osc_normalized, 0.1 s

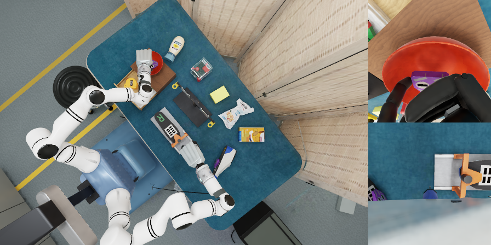R 394 -161 217, -15 -3 -99, -2 100 -3, 21, tips -30 84 133, -35 120 133, -30 80 72, -46 83 66, -64 89 60. L 524 354 114, 29 -26 -92, 51 85 -8, 50, tips 35 69 137, 39 133 135, 32 81 71, 49 85 65, 65 90 57. Camera 438 -59 1235, 2 3 -100, 78 -63 -1

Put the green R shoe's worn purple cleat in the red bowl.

[0.000, 0.000, 0.000, 0.000, 0.000, 0.000, 1.00, 0.000, 0.000, 0.000, 0.000, 0.000, 0.000, 0.000, 0.000, 0.000, 0.000, 0.000, 0.000, 0.000, 0.000, 0.000, 0.001, 0.000, -0.015, 0.000, 0.000, 0.000, 1.00, 0.000, 0.000, 0.000, 0.000, 0.000, 0.000, 0.000, 0.000, 0.000, 0.000, 0.000, 0.000, 0.000, 0.000, 0.000]
